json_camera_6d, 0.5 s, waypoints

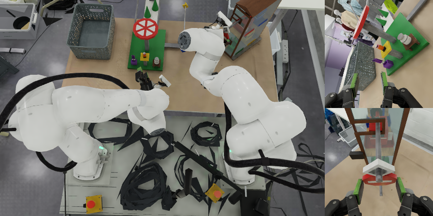R 296 -350 1162, 62 -27 74, 63 73 -27, 59. L -98 -180 1170, -23 -82 52, 48 37 79, 42. Camera 1178, 1 -37 -93
{"right": {"position": [0.296, -0.350, 1.162], "rotation": [0.465, -0.631, -0.621, 0.631, 0.728, -0.266], "gripper": 0.059}, "left": {"position": [-0.098, -0.180, 1.170], "rotation": [0.845, -0.434, -0.313, 0.484, 0.370, 0.793], "gripper": 0.042}}

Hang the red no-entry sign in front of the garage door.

{"right": {"position": [0.308, -0.357, 1.174], "rotation": [0.465, -0.630, -0.622, 0.632, 0.728, -0.264], "gripper": 0.024}, "left": {"position": [-0.098, -0.180, 1.170], "rotation": [0.844, -0.434, -0.314, 0.485, 0.371, 0.792], "gripper": 0.043}}
